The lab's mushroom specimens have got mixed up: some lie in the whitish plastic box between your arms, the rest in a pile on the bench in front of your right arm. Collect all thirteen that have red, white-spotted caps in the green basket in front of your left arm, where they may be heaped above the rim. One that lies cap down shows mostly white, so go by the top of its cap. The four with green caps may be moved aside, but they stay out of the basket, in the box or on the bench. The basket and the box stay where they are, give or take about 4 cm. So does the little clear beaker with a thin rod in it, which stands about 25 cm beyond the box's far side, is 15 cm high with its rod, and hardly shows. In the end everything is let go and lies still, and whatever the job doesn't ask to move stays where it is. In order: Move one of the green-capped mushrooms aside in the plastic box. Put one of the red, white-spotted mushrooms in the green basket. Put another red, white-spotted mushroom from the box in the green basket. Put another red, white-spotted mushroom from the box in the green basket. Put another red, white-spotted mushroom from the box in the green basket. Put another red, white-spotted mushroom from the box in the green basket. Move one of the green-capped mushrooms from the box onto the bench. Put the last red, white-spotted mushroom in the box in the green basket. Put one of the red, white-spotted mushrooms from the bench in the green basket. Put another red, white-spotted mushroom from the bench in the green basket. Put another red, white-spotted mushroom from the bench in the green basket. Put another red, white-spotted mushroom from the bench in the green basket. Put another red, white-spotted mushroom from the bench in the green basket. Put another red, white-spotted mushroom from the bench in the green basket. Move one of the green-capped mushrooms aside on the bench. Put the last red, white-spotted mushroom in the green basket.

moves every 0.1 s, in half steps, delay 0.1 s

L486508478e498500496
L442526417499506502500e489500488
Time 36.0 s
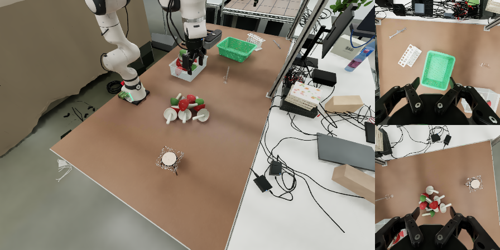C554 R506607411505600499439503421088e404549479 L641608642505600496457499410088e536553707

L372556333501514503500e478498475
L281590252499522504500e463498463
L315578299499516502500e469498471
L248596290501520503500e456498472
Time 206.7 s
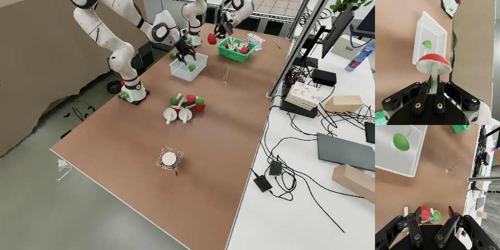C554 R503655503549586484582448476080e367550497 L555653607432571517435430531018e537560685

R473546426502502526500 L568518575490514469490
R475544427503502528500 L568516575488514468490
R477542427503504528500 L568516575488516468490
R483540426503504528500 L568516575488516468490
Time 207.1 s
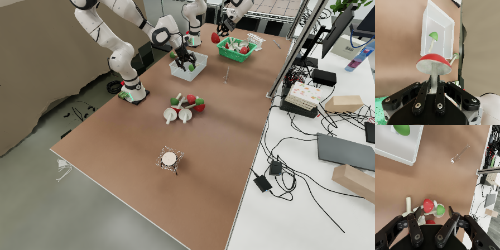C554 R500660489538591482587458474080e371549494 L564656618444581516428442540018e534556693

R486540425503504528500 L568516575491516467490
R488540422503504528500 L569516573491514467490
R489540420501504530500 L570514572491514467490
R489540420503504531500 L571514573488514468490
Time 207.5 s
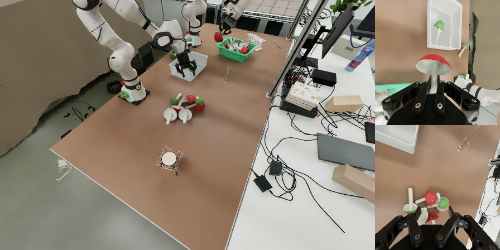C554 R498665476527594481591469472080e377548492 L574659628457589514424456547018e530553702

R491540421504504529500 L571514573488514468490
R491542421503504528500 L571514573488514468490
R491542421503504528500 L571512573489514466490
R491542421503504528500 L573512571491516467490
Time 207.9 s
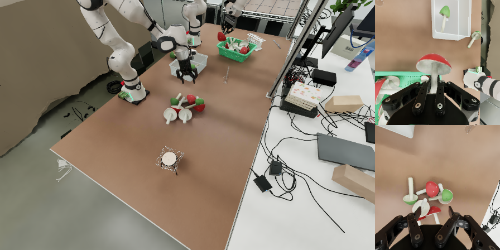C554 R497670462514597480593480469080e386547489 L583662638471595509422471555018e526550712

R492542422503504528500 L574510569491516467490
R492542422503504528500 L574510569489514466490
R493542421504504527500 L575510568489514466490
R493542421504502527500 L575508568488514468490
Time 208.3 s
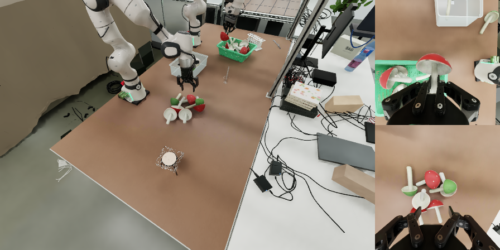C554 R495676449502598480594492467080e397548486 L593666649486599504422486561018e522550720

R493540421501502527500 L566504559490512472490
R495538426502502526500 L557498548494510477490
R496528449501502520500 L544494532498508482490
R498524457502502518500 L533490515500506486490
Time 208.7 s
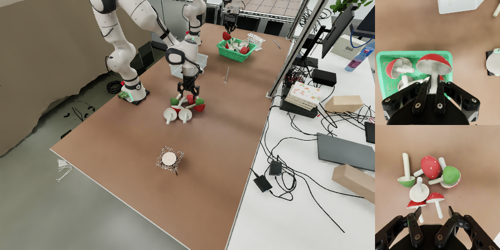C554 R494681436491598480594501465080e406549483 L599668657496600499424497565018e519550727

R496520463500500517500 L527488506502504489490
R495518468502500516500 L527486504504502491490
R496516471500500514500 L527486504504502493490
R495512479501500513500 L528486502504502493490
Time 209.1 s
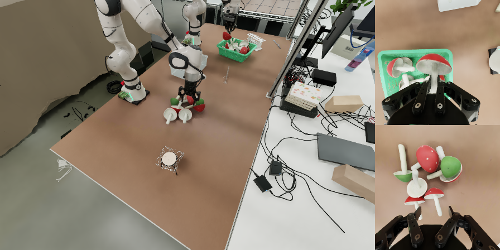C554 R494684430485597480593507463080e413551480 L599668657497600498425499566018e518550728

R494508484502500511500 L528486502504502493490
R495506487500500510500 L526486501504500493490
R493506488502498508500 L520488499
R493506488502498508500 L514492497
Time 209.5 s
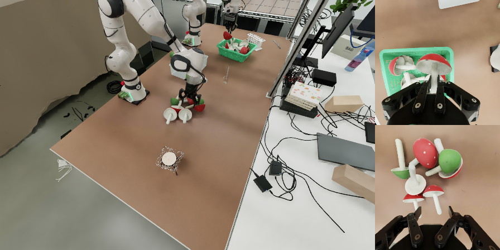C554 R494685426482596480592510463080e416553479 L602667658500600499426501567018e518550728

R492506490500498510500 L505496496
R493504493502500508500
R494502498500500507500
R493500503501498506500 L499504502
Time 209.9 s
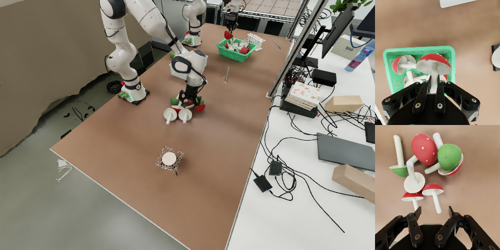C554 R494686424480596481592511462080e418554478 L603666657501600499426501567018e518550728

R494498505 L499504502
R493498507
R493498507
R494498508 L498498503
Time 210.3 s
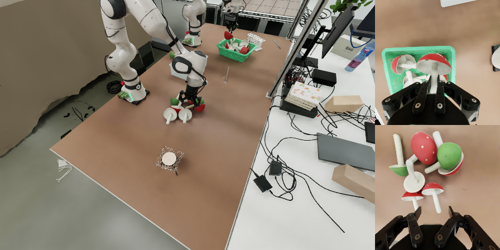C554 R494686424479596481592513463080e418554478 L603667657501600500425500566018e519550727

R497498508 L498498503
R500498507
R501498506
R502498504
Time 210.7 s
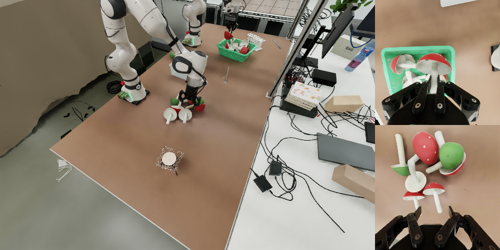C554 R493686425478596481592514463080e418554478 L603667657500600501425500566018e519550727

hold
hold
hold
hold
hold
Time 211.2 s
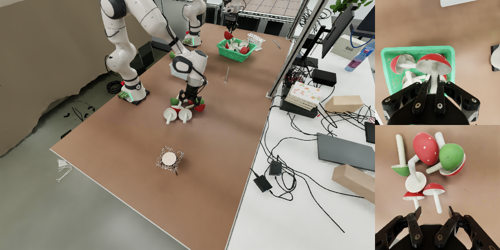C554 R494686425478596481592514464080e418554478 L603667657500600501425500566018e519550727

hold
hold
R498516499508496503476 L500512500506500495490
R496530495514492505476 L500524500512500489490
R492554490517492504479 L499542497523500480490
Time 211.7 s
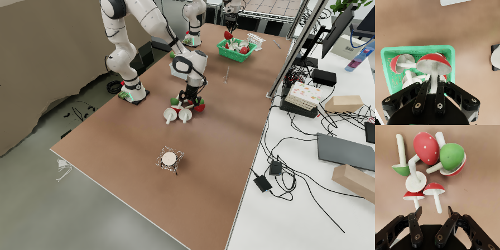C554 R493687425478596482593515466068e419554478 L603667658503600503425500566018e519550726

R490576486515494503489 L497560493530500474490
R491582484511496502500 L498576489528500473490
R494582484506498499500 L501588484521500476490
R497576486 L502596487512500486490
